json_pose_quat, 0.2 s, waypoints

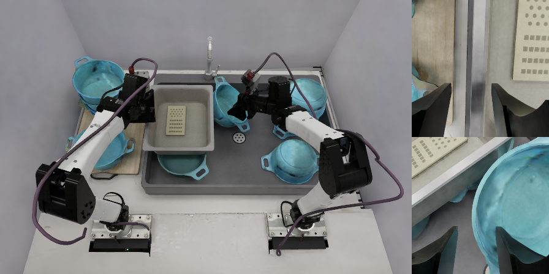R 383 -92 182, 46 80 -39, 81 -56 -19, 38. L 339 229 201, 63 1 -77, 3 -100 1, 42. Camera -190 30 975, 50 -2 -87, -1 -100 2
{"right": {"position": [0.383, -0.092, 0.182], "rotation": [0.323, -0.761, -0.341, -0.448], "gripper": 0.038}, "left": {"position": [0.339, 0.229, 0.201], "rotation": [0.002, -0.942, -0.014, -0.336], "gripper": 0.042}}

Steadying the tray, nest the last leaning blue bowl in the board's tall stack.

{"right": {"position": [0.382, -0.091, 0.182], "rotation": [0.320, -0.760, -0.346, -0.447], "gripper": 0.039}, "left": {"position": [0.342, 0.223, 0.201], "rotation": [-0.002, -0.940, -0.003, -0.341]}}
